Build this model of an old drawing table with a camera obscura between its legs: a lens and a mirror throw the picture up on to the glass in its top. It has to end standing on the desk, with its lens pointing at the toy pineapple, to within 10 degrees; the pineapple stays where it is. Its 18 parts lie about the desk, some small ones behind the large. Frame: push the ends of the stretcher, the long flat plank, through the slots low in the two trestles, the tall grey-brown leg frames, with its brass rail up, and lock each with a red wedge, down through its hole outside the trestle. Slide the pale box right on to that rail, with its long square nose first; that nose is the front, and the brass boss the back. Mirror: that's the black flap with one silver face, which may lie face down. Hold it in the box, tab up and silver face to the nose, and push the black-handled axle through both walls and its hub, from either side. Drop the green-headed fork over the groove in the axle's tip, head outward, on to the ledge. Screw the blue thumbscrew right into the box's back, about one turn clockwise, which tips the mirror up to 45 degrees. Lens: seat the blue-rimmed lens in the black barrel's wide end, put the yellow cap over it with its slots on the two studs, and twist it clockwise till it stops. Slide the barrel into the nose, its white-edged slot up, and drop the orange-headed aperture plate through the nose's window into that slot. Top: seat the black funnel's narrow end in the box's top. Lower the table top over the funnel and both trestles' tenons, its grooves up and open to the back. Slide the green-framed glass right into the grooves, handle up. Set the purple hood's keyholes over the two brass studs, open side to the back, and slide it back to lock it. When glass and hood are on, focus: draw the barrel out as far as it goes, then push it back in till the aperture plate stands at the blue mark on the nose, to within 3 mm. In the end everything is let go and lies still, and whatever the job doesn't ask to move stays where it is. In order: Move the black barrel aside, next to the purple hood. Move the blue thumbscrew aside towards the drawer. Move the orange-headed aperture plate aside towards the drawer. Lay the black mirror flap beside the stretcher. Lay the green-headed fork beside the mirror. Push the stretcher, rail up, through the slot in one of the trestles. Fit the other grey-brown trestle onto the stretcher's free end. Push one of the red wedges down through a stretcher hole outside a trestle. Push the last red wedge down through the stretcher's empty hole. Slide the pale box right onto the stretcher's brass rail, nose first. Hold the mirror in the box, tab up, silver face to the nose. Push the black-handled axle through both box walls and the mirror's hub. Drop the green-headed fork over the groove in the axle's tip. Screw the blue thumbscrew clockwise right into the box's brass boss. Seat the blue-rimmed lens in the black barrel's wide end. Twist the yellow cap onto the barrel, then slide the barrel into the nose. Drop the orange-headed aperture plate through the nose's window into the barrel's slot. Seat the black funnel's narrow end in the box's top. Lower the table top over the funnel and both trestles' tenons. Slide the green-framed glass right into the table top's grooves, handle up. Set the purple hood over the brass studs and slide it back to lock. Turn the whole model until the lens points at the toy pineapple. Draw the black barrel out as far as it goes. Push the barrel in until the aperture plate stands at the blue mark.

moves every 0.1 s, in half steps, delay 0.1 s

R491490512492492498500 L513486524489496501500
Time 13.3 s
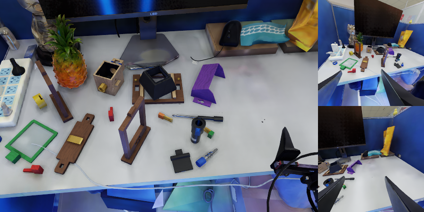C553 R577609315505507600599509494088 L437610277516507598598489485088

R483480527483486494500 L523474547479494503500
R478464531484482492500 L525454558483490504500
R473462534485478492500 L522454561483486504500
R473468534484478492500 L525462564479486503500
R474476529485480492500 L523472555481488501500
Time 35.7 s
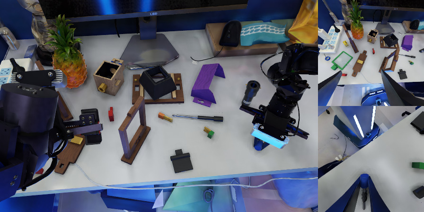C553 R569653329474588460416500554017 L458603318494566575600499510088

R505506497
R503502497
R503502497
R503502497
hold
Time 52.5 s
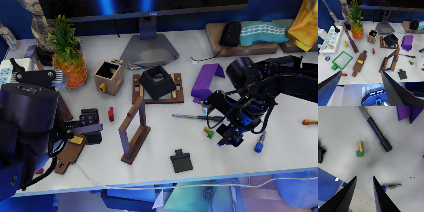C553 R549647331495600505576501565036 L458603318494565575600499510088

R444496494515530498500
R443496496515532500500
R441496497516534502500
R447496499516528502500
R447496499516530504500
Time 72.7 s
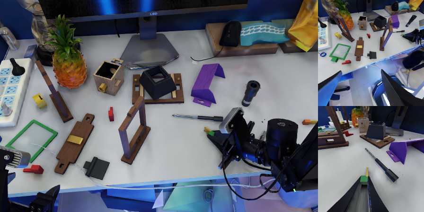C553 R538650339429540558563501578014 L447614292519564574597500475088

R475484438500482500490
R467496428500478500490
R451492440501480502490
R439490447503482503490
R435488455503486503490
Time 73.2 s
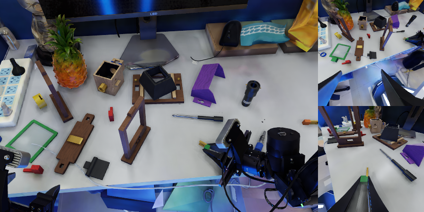C553 R530649324422542547553502585014 L447614292519564574597500475088

R461488476503492503490
R457490481503494503490
R444492477503494503490
R428490467503490503490
R457492483503494503490
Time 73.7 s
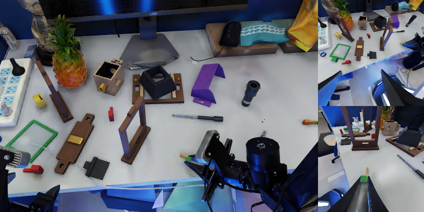C553 R517649316419542542546501589014 L447614292519564574597500475088

R453492488503494503490
R440492485503494503490
R423490476503490505490
R453492488501496504490
R452492494501496504490
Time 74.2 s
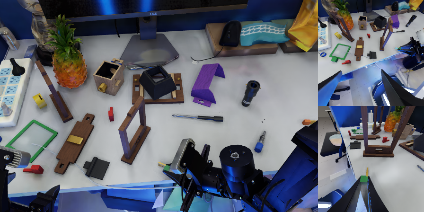C553 R504649312417541537541500591014 L447614292519564574597500475088

R436492492501494504490
R419494486501490504490
R451498492500494502490
R452498500500492502490
R445496505500492502490
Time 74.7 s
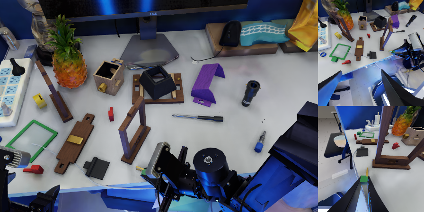C553 R490648310414540533535500594014 L447614292519564574597500475088

R439494503501490504490
R450498502500492502490
R468498502500494502490
R477504502
R481510503500496502490
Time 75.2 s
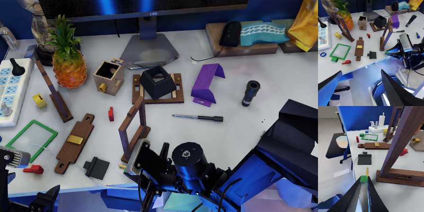C553 R482649311413540529532500595014 L447614292519564574597500475088

R480510505501494504490
R481504503501494504490
R483502502503494505490
R485496500503496505490
R490500499503496505490
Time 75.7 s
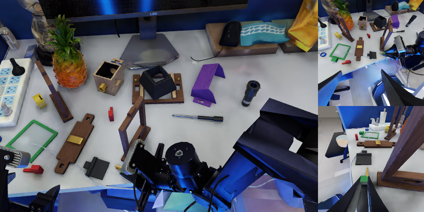C553 R480653312413541527530501595014 L447614292519564574597500475088

R492502500503496505490
R492502498503496505490
R494500499
R497500497
R497500497
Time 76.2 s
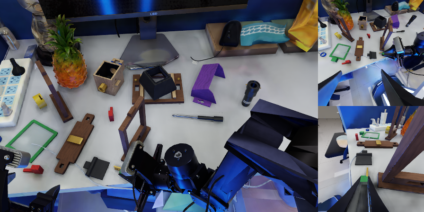C553 R479653312412539527530500595014 L447614292519564574597500475088

hold
hold
hold
hold
hold
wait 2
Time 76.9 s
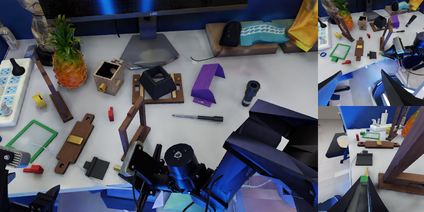C553 R478653312412539526529500596014 L447614292519564574597500475088

hold
R500500500500500500516
R500500500500500500516
R500498500500500500513
hold
hold
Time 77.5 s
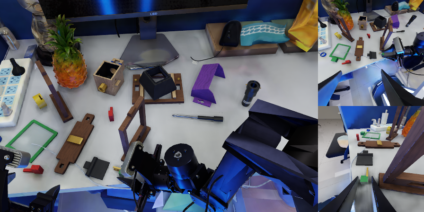C553 R478653312412539526529500596028 L447614292519564574597500475088

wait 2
R524490494
R547480487
R546460507500508502500
R534446529501514502500
R522438551501520502500
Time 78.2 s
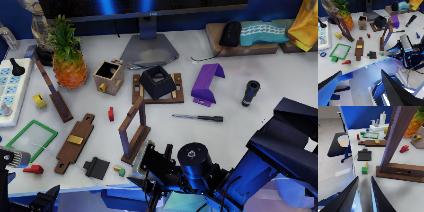C553 R487646313413539530533500595028 L447614292519564574597500475088

R520440561500524500500
R511462544498518500500
R505488520498510500500
R503502505
R500498506
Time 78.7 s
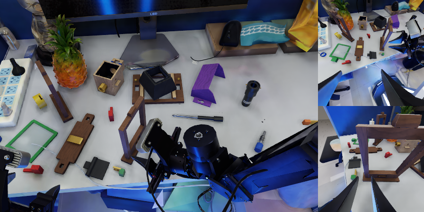C553 R489640319416539537540501591028 L447614292519564574597500475088

R501498504
R501498504
R499498504
R499498504
hold
hold
